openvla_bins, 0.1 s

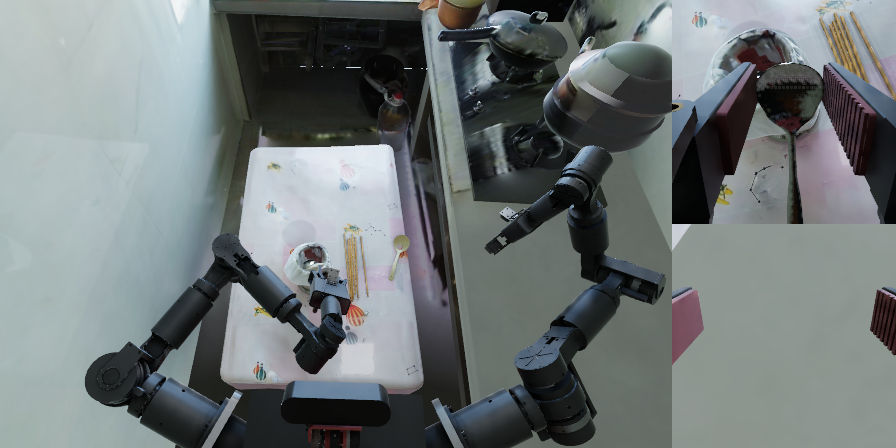R 447 43 1108, 2 29 96, 79 -59 16, 86. L -27 141 1193, -6 -23 97, 95 28 12, 37. Camera 1370, 0 -53 -85

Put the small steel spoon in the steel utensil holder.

128 128 128 128 128 128 255 123 116 123 146 127 112 97
